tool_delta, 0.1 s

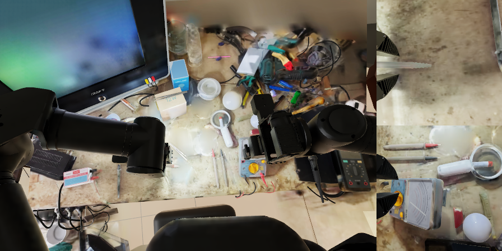R 205 635 125, 0 100 0, 99 0 11, 19. L -101 764 110, -1 100 -1, 4 1 100, 27. Camera 777, 0 94 33, 100 0 0

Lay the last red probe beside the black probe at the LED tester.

R500500500500500500501 L500500500500500500497
